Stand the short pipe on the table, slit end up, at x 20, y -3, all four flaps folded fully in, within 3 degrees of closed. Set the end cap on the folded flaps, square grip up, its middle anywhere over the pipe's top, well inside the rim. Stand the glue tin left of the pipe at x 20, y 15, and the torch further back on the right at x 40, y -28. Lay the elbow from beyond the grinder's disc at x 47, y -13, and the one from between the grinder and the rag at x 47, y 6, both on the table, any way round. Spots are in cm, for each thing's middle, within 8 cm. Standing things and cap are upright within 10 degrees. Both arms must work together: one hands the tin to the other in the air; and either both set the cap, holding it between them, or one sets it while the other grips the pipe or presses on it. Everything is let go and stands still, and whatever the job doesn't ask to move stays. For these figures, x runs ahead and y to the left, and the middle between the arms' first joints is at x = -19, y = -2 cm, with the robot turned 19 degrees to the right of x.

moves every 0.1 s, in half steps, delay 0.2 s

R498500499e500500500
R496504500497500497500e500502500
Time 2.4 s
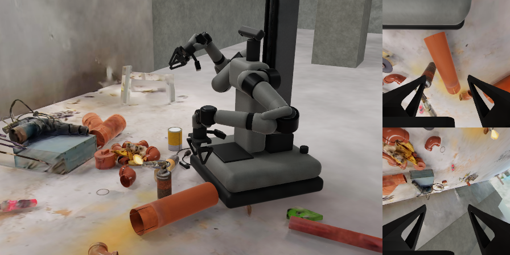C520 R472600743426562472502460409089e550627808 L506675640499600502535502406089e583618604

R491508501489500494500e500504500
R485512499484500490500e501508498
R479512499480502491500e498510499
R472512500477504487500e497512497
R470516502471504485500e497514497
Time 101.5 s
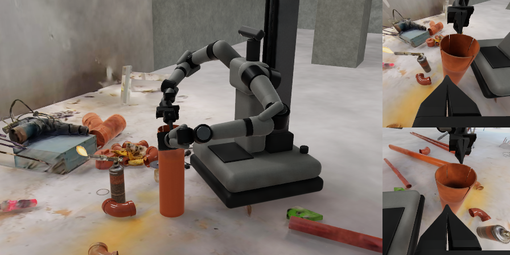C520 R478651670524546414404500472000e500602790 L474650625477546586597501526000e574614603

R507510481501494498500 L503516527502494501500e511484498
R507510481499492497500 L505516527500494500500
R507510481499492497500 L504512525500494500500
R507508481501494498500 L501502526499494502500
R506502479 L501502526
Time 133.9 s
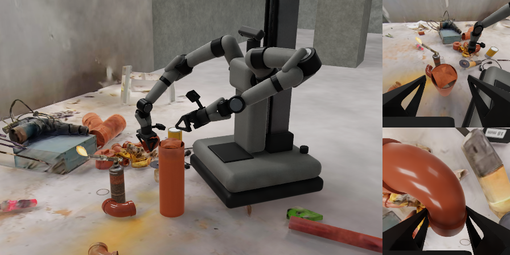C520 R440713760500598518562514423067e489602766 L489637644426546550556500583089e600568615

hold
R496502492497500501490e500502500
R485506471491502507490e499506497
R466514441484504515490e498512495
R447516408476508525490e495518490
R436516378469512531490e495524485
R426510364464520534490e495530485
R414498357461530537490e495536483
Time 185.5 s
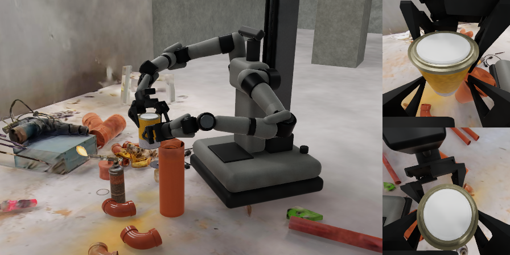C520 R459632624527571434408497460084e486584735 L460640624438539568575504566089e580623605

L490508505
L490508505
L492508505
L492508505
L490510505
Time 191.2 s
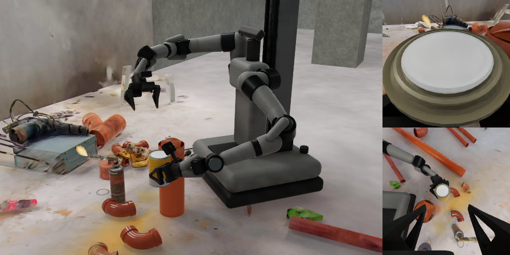C520 R455619635526571434408497460090e487577744 L467682618427537557562500579084e583629608

L628626477496480492490e533502508
L632608483496484494490e531502507
L629592486496486494490e527500508
L619574490498488495490e523500506
L603554493498490495490e519498505
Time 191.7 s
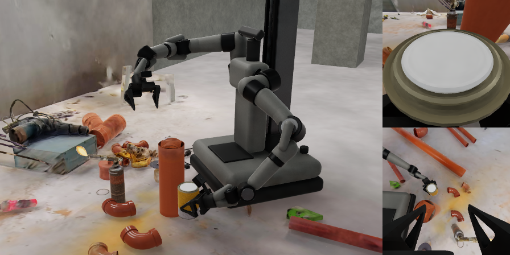C520 R455619635526571434408497460090e487577744 L496712612420540544548500588084e591630610

L579536495497492497490e516496504
L550520497497496497490e510496502
L525510501e506498500
L513504500
L506502502
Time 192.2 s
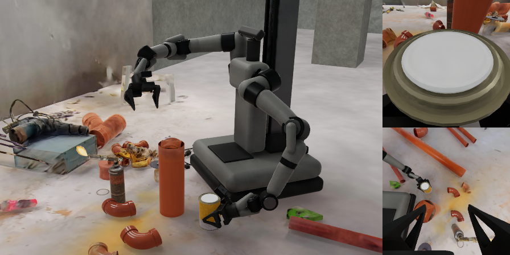C520 R455619635526571434408497460090e487577744 L514722611418543538542500591084e594630611

L504502501
L504502501
L506502502
L505502504
hold
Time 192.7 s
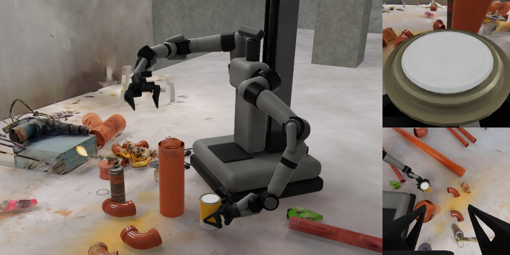C520 R455619635526571434408497460090e487577744 L515722610418543538542500591084e595630611

hold
L498516499e499520508
L499550497e496556528
L501566503e495568537
L508546514e497542525
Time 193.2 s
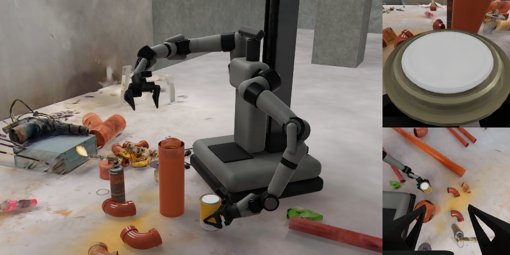C520 R455619635526571434408497460090e487577744 L514724610418543537542502591084e595631612

L506518519
L508512514
L509512510
L509512510504502495490
L509512510
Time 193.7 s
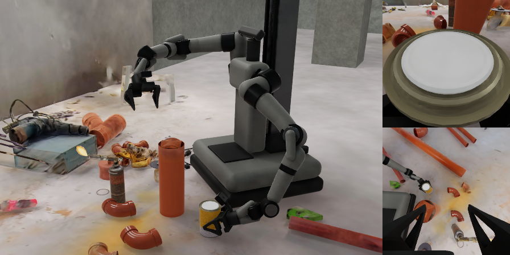C520 R455619635526571434408497460090e487577744 L514730609417542536541502591084e594639616

L506508507
L503506503
L504506501
L503504503
L504504501
L502504501
L501504503
L501504503
L502504501
L502504501
L502504501
L502504501
L504504501501498498514
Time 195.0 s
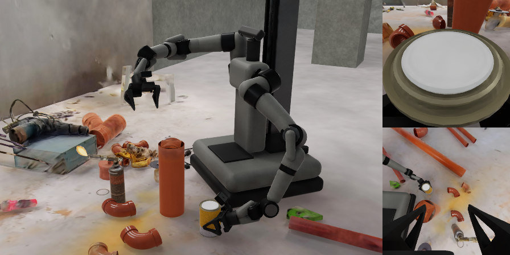C520 R455619635526571434408497460090e487577744 L514730610417541538542501591084e594639616

L504506501499498497507
L511498498499498497506
L518484492
L522476487
L523476483
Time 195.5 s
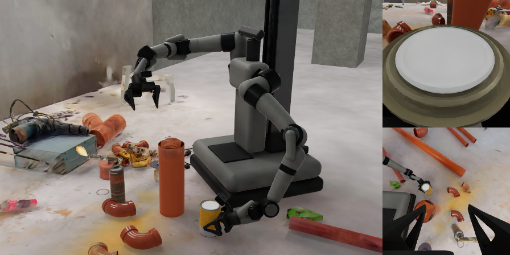C520 R455619635526571434408497460090e487577744 L515730611418543538542500591089e594638615

L523474485
L521474484
L516478487
L514476486
L514472486
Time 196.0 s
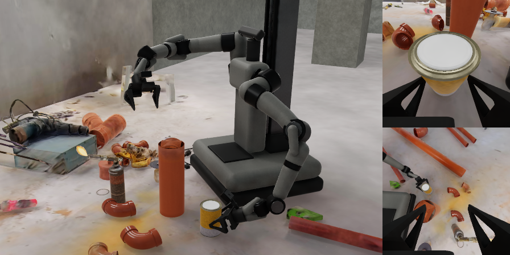C520 R455619635526571434408497460090e487577744 L521726609419544538542499591089e596632612

L517470483
L515468482
L514468484
L514468484
L516470485
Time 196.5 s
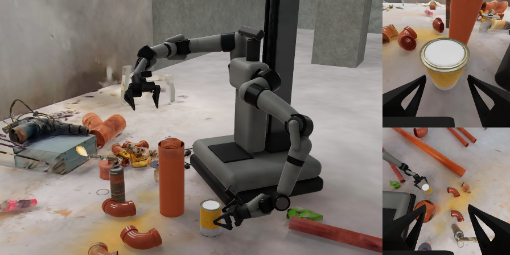C520 R455619635526571434408497460090e487577744 L525721607419544538542499591089e597626610

L512468485
L509466488
L505464487
L505462487
L504460484
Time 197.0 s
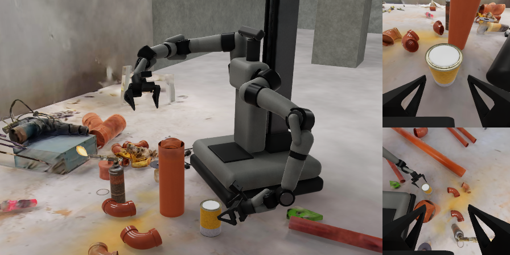C520 R455619635526571434408497460090e487577744 L528715606419544539542499591089e596619607

L502460484
L502460484
L501462485
L498474489
L494482487
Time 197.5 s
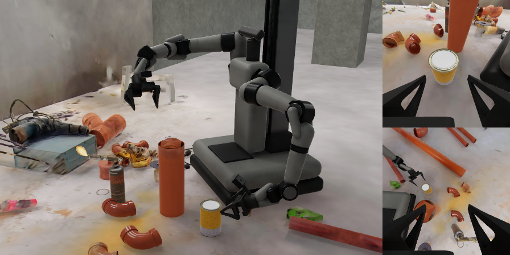C520 R455619635526571434408497460090e487577744 L531708605419544539542499591089e595612606

L493488491
L493488491
L493488491
L493488491
L494492493
L497496497
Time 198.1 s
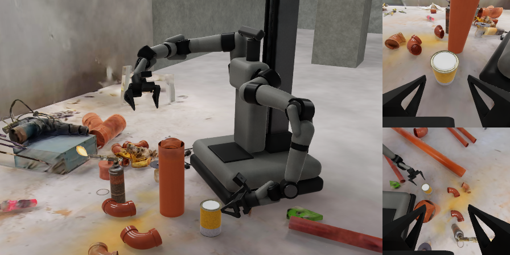C520 R455619635526571434408497460090e487577744 L531706604419544538542499591089e595610605

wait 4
R497500497497500501500e498504499
R491502490494504500500e494518500
R476504483489512500500e487536500
R459508478485520501500e483556500
R450512475482524498500e482572498
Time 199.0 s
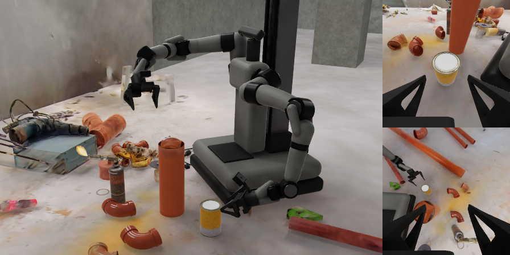C520 R453618635525569432407496462090e487579745 L531706604418543537541500591089e595610605

R430518481478532496500e482588498
R410528497478540496500e485602501
R391542517479550494500e492612504
R373558545480558491500e502620505
R359580576483566487500e512628507
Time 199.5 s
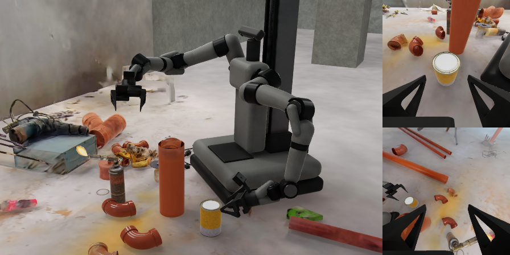C520 R435619632504555416401492491090e483598745 L530706604418543537541500591089e595610605

R356610613488572485500e524630509
R367642647496576482500e536630511
R385668679502580477500e549626512
R414688705509580476500e558618511
R451700719514576473500e564608511
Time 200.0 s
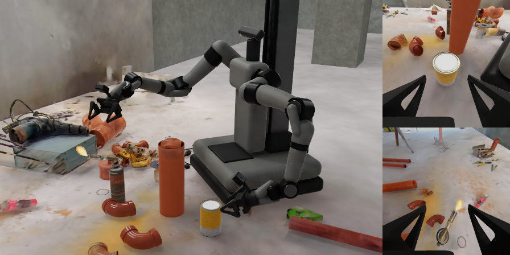C520 R399641659457548423414503551090e488627747 L530706604418543537541500591089e595610605

R489702722519570473500e569594510
R519688714523564472500e567580508
R542666692522556474500e564566506
R553632658519544477500e554550503
R550596619515532482500e542536503
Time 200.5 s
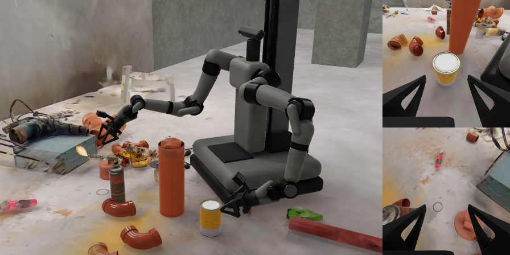C520 R391686714434568468462506592090e502651750 L530706604418543537541500591089e595610605

R534554570510520491500e527522501
R514520526505508498500e511510498
R502504505
R497494503
R497494503
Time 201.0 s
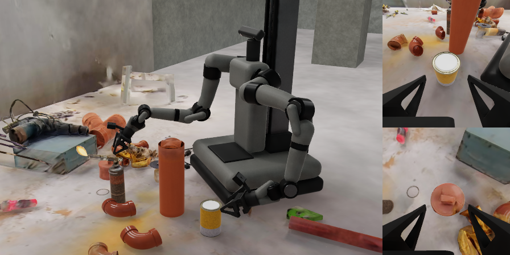C520 R400705735438577488481500598090e510658751 L530706604418543537541500591089e595610605

R497496503
R499496504
R499496502
hold
hold
hold
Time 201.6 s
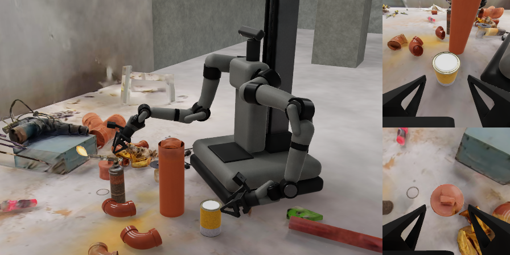C520 R400704735437577488481500598090e510658750 L530706604418543537541500591089e595610605

R489528500500510500500
R479548499500516500500
R483540494500512500500
R484524492499510502500
R477516500500510504500
R480522497501508503500
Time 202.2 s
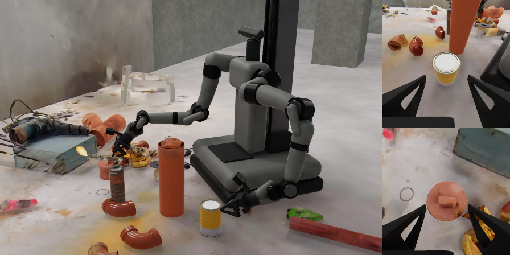C520 R398712735437578493489500599090e508656746 L530706604418543537541500591089e595610605

R487520495500506500500e483484470
R486512497e486484475
R484506490
R487506489
R489506494
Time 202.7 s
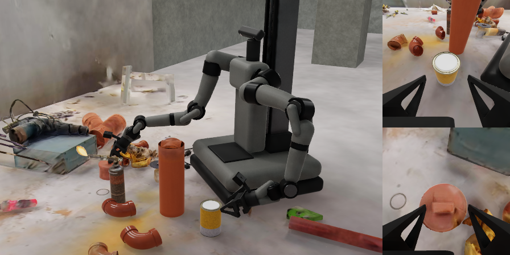C520 R394717736437577498496499600090e504653740 L530706604418543537541500591089e595610605

R490508498
R489508496
R491502497
R500500500500500500500
R500500500500500500500
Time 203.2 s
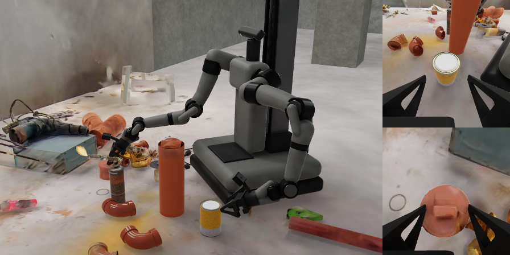C520 R392719735436577498495499600090e501650740 L530706604418543537541500591089e595610605

R494492500
hold
R496498499
R496496499
R496496499
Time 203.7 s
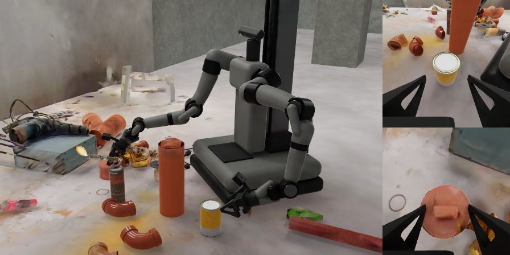C520 R393720735437577498495499600090e501650740 L530706604418543537541500591089e595610605

R497498501499500502460
R497498501500500500460
R500500500500500500460
R500498500500500500460
R500500500500500500460
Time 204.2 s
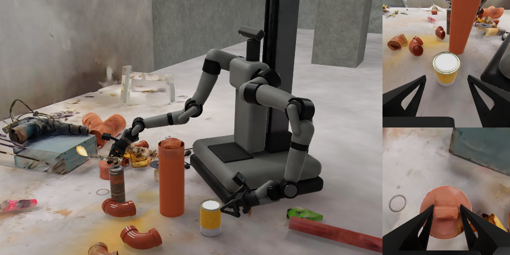C520 R392719735436577497495500600052e501650740 L530706604418543537541500591089e595610605

R500500500500500500460
R502502501500500500460
R506474500
R508442501
R509428499
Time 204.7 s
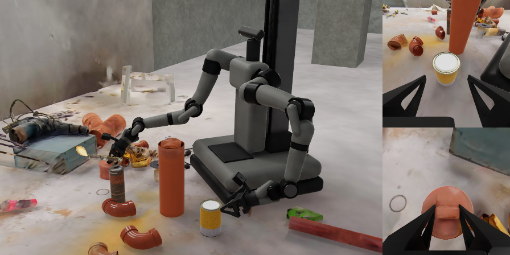C520 R393719735436577497495500600048e501650740 L530706604418543537541500591089e595610605

R506424502
R509428503
R511430504
R506458502e506504489
R499482502e502500490
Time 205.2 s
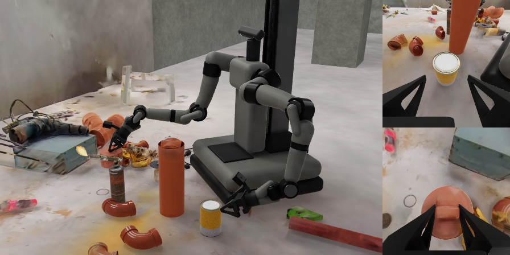C520 R396702735436577497495500600048e506655741 L530706604418543537541500591089e595610605

R500500496
R500498496
R498496495
R497496497
R497496497
R499496497
R499496497
R498496499
R498496499
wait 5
L496498500e500498500
L486490503e496492499
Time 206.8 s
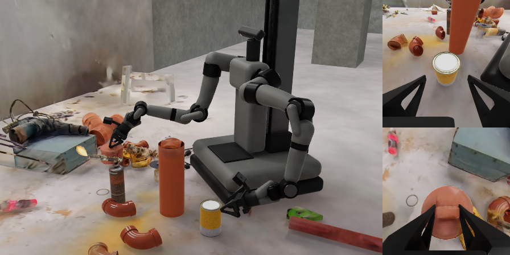C520 R396698735436577498495499600048e507656740 L530706604418543537541500591089e594609605

L472480507502498501500e492482497
L454468509e491472497
L444458513502496501500e488464498
L435446519502496501500e487454500
L432436524502496501500e489448502
L428424529e490442505
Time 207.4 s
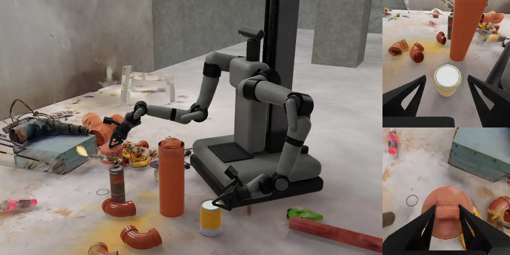C520 R396698735436577498495499600048e507656740 L521699607417542537540499592089e593604605

L427416535500498500500e495438509
L433414543e500436513
L439408550e505438515
L448408553e510438519
L458410561496500500500e515442523
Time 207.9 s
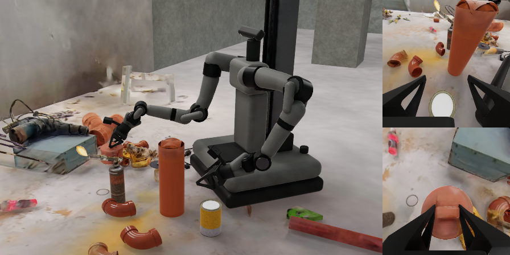C520 R396698735436577498495499600048e507656740 L506681618417542536538496593089e592590606

L468414563e519446524
L475416563496502500500e523452525
L482426560494504500500e523458525
L491436554494502500500e523466525
L494444551495502502500e521472523
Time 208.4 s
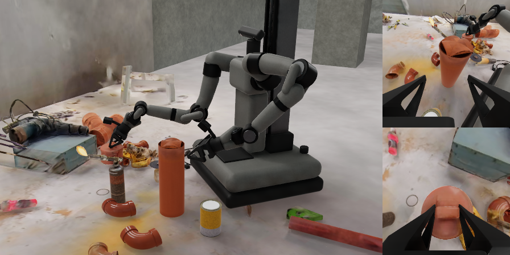C520 R396698735436577498495499600048e507656740 L498661634417544535538497593089e596577611

L495454543495504502500e519480518
L496466533e512486513
L497478520e508492507
L501496509e503498503
hold
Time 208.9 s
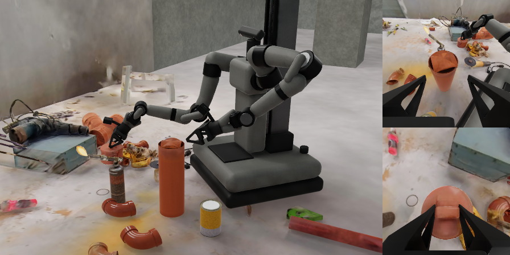C520 R396698735436577498495499600048e507656740 L497650644417544535539500592089e600571616

L501504503
hold
hold
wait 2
L492508504499500497460
L482516508499500497460
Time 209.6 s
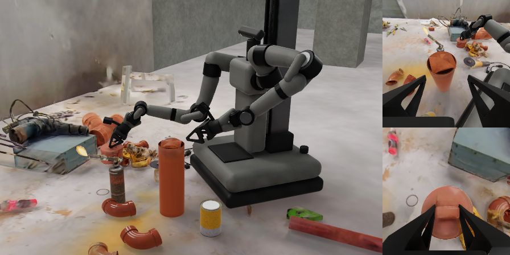C520 R396698735436577498495499600048e507656740 L497650645418544535540500592089e600571616

L485510505498500499460
L487512501500500500460
L485514501500498500461
L484512503500500500477
L486510503
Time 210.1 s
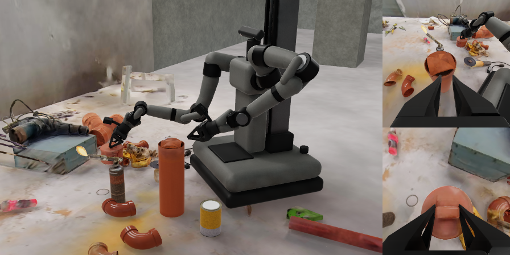C520 R396698735436577498495499600048e507656740 L495652647418545535540501592013e597574614

L485512501
L485516501
L489510500
L490508498
L490508498
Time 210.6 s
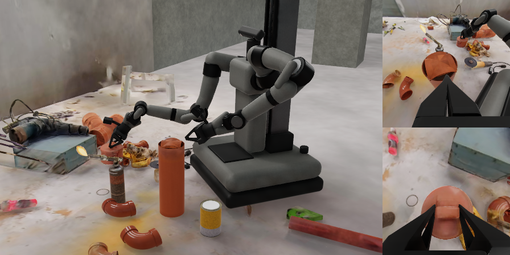C520 R396698735436577498495499600048e507656740 L492655648418545536540501592000e592577611

L487510500
L489510500
L492508499e483500500
L495508496e485498501
L493504495
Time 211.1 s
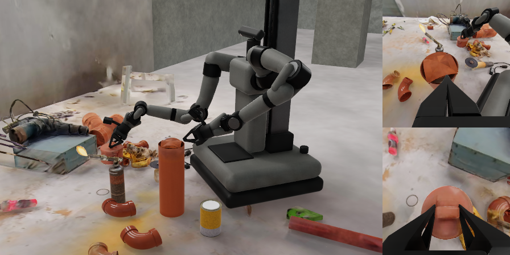C520 R396698735436577498495499600048e507656740 L490657649418546535540500592000e590579610

L488498498
L492504497
L494506498
L494506498
L495508496
